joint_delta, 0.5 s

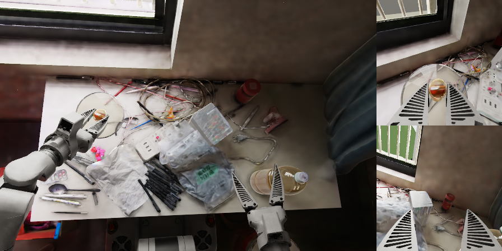R joints -129 -12 8 -163 -7 -16 -3, 344 -251 259, 94 2 -35, 13 -94 31, 119. L joints 57 41 -6 -126 -31 65 -20, 552 231 151, 65 -36 -67, -49 -87 0, 42. Camera 300 69 1020, 24 -15 -96, -4 -99 15

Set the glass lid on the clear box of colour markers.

L465519562470468488518489
